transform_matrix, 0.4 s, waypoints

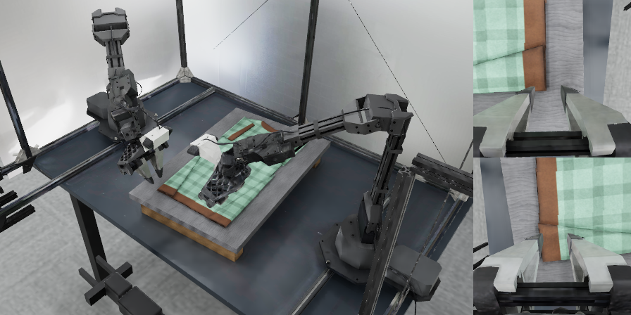R -176 -121 151, 1 39 -92, 100 0 1, 27. L -212 83 140, 5 -41 -91, -100 -7 -2, 28. Camera -827 -729 989, 60 50 -62, 64 -77 0
right matrix: -0.007 1.000 0.008 -0.176 0.922 0.004 0.387 -0.121 0.387 0.010 -0.922 0.151; gripper: 0.027
left matrix: 0.054 -0.997 0.051 -0.212 -0.910 -0.070 -0.409 0.083 0.412 -0.024 -0.911 0.140; gripper: 0.028

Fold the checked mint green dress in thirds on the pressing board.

right matrix: -0.091 0.995 -0.036 -0.196 0.907 0.097 0.411 -0.127 0.412 0.005 -0.911 0.144; gripper: 0.028
left matrix: 0.074 -0.996 0.049 -0.207 -0.907 -0.087 -0.412 0.052 0.415 -0.014 -0.910 0.141
